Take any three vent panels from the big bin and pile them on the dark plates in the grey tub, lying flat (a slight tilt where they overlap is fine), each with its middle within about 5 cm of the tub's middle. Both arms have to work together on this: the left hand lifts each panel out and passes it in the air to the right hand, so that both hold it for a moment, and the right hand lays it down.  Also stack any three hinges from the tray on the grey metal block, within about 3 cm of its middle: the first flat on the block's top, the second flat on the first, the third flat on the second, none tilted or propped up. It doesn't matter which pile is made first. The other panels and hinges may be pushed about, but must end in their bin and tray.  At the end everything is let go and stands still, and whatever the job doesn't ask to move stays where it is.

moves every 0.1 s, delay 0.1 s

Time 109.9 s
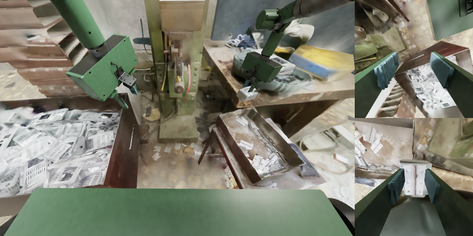C551 R593598385499600500463500593035e582488310 L462565327506599516463517409054e375504316 E500550

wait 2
R500501500
R500502500
R500502499
R500502500
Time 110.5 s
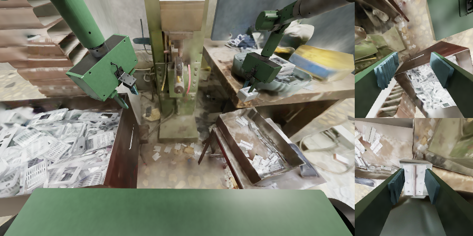C551 R593598385500600500463500593035e582488310 L462565327506599516463517409054e375504316 E500550

R500503500
R500502500
R500502500
R500503500
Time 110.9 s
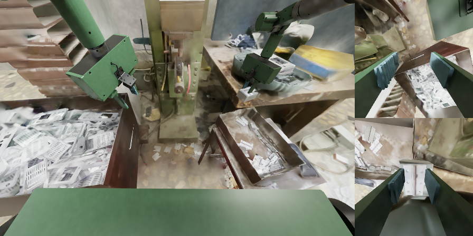C551 R593599385500600500463500593035e582489311 L462565327506599516463517409054e375504316 E500550

R500502500
R500503500
R500503500
R500502500
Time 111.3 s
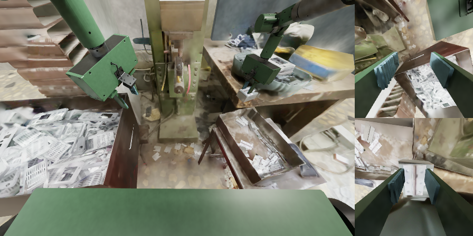C551 R593600385500600500464500593035e582489311 L462565327506599516463517409054e375504316 E500550

R500502500
R500503500
R500502500
R500502500e505499500
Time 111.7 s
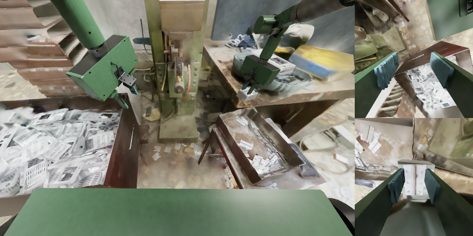C551 R593601385500600500463500593035e582489311 L462565327506599516463517409054e375504316 E500550

R500503500e506500500
R500502500
R500502500
R500503500
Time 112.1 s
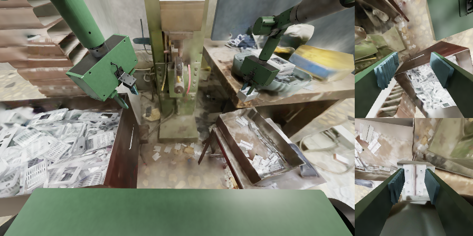C551 R593602385500600500463500593034e583490311 L462565327506599516463517409054e375504316 E500550

R500500500
R500500500
R500500500
R500499500
R500499499
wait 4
R500500500500500500540
R500500500500500500540
R500500500500500500529
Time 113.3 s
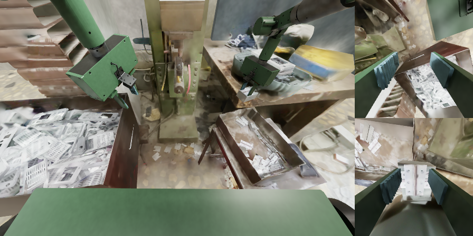C551 R593602384500600500463500593057e583489311 L462565327506599516463517409054e375504316 E500550

R500500500500500500509
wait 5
R500498500
R500496500
R500484500
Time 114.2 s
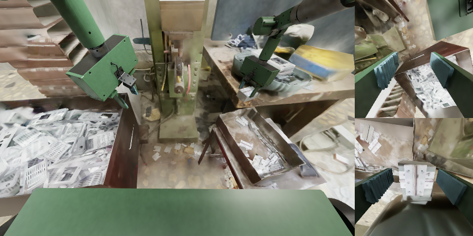C551 R593602384500600500463500593075e583489311 L462565327506599516463517409054e375504316 E500550

R500473500
R502466491500499500500
R504463481500498500500
R509477462500495500500
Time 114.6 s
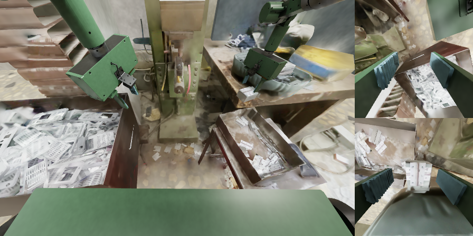C551 R593590381500600500462500593075e583484306 L461565327506599516463517409054e375504316 E500550

R513494447501494500500
R514501441500494500500
R514501441500493500500
R513506442501492500500
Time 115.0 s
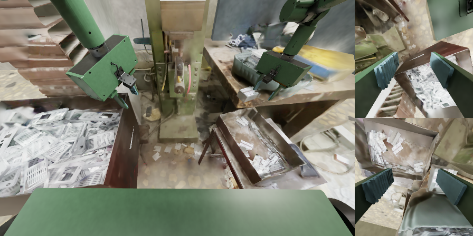C551 R598588363500600499455501589075e584472292 L462565327506599516463517409054e375504316 E500550

R511511443501491500500
R504529455500486500500
R497544467500482500500
R491554479500481500500
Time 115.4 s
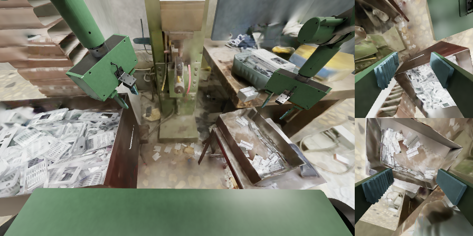C551 R602597339500600500438500579075e587466281 L462565327506599516463517409054e375504316 E500550

R489558488500481500500
R489559490499483500500
R489558490499484500500
R493552494500489500500
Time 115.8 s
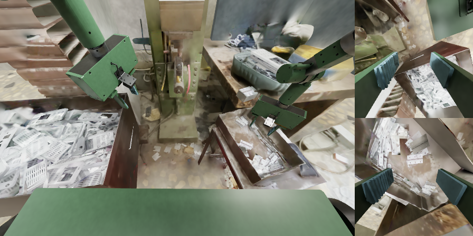C551 R597621333500600501420500560075e588474294 L462565327506599516463517409054e375504316 E500550

R496546496500494500500
R499535497
R500527498
R500518499
